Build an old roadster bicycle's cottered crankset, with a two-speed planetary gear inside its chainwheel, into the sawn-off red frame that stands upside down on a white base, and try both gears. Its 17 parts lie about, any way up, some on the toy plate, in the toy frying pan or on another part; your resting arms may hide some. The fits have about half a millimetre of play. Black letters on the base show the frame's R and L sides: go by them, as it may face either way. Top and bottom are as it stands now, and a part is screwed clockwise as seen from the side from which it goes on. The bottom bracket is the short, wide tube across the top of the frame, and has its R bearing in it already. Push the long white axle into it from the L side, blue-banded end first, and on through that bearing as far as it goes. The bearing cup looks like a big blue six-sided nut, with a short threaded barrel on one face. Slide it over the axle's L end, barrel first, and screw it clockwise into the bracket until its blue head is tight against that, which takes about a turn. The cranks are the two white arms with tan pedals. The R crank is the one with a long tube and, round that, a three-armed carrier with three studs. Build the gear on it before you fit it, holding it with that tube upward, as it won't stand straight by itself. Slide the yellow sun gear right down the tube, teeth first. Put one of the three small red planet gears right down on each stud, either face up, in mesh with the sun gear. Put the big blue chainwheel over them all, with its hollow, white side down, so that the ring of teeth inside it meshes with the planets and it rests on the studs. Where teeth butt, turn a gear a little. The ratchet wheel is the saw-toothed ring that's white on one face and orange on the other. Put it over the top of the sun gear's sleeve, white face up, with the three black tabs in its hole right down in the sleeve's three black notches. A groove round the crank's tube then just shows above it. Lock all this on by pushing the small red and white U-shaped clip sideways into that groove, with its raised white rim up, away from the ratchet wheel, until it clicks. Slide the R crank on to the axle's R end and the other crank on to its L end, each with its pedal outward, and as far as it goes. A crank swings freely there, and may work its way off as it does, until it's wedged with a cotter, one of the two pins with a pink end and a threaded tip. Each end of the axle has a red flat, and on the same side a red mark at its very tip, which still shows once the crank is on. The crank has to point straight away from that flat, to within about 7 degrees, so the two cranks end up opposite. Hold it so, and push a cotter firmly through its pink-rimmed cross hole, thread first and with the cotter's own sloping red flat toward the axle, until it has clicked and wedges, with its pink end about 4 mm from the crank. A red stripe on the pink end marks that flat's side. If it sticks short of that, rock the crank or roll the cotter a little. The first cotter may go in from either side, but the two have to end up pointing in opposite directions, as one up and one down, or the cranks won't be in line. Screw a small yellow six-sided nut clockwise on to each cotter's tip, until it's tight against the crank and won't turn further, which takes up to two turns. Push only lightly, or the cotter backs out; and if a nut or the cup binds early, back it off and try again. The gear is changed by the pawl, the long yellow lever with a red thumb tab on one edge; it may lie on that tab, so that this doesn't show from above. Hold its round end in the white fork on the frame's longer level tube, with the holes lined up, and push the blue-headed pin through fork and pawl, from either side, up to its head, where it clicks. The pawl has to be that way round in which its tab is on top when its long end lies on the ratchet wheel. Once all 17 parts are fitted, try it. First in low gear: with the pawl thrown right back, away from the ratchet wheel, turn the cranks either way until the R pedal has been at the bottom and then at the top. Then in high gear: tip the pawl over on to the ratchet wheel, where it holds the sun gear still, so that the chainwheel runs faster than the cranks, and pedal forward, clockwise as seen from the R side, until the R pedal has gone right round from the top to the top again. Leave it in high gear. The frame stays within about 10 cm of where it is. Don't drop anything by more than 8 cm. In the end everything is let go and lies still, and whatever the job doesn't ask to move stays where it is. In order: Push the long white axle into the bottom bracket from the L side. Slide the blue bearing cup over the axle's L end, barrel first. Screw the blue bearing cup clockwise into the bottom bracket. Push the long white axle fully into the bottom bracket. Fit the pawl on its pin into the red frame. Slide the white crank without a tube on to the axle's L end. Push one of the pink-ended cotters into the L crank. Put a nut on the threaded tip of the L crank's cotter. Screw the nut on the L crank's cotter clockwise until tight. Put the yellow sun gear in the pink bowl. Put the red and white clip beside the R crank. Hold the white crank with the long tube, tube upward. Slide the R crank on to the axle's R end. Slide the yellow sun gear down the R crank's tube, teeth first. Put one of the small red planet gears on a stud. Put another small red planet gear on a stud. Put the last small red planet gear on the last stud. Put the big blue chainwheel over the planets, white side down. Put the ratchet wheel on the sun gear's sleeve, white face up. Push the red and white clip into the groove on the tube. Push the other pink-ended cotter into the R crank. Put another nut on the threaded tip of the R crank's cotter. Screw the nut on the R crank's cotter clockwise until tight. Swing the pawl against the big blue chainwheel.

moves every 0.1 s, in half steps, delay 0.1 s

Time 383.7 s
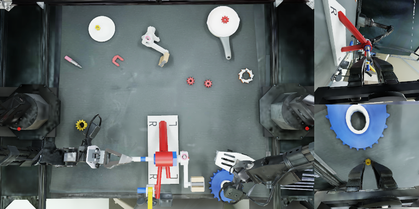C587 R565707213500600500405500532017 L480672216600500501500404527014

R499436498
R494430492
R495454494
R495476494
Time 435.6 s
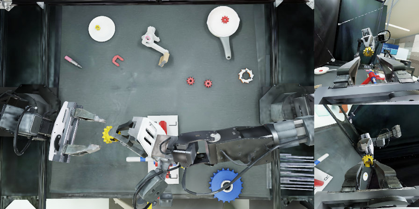C587 R474626239410544504464421550029 L467631240591459498486475404054

L484506499
L488506499
L493506499
L497504499
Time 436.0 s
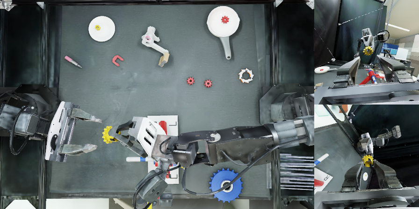C587 R474626239410544504464421550029 L465632240591458498486474404054

hold
hold
hold
R519522520497506490500 L500512522499498512500
R536540540495512480500 L499522547496496522500
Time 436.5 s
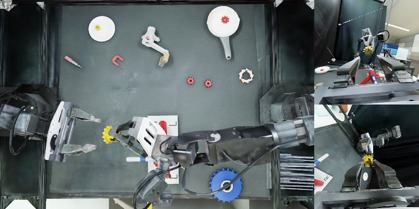C587 R474626239411545504463422550029 L464632240591459497486475404054

R558558562490520471500 L498540581492488538500
R572566580488524468500 L496554598490484547500
R580576588488526463500 L494566604489480555500
R582578587487524462500 L492572605488476557500
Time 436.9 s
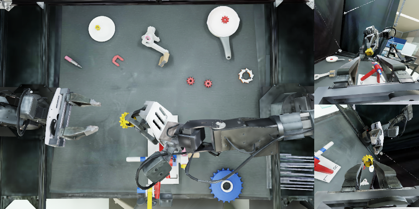C587 R483637249420559510457432559029 L464639253598480505498468405054

R582578584486524462500 L494576599488474560495
R582580582486526462500 L496568594486474561495
R582580579486526462500 L497562587484474562492
R582582579487524460500 L496560585483476560492
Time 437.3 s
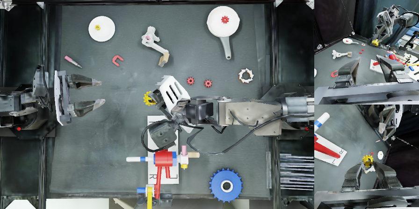C587 R497651263438577516453448571029 L462654269596520519525465410049

R583582581487524460500 L497558580480476559492
R583582581485524461500 L497556575479478560492
R583588581485524461500 L498556572477478561492
R583590577487524460500 L497554571477480561492
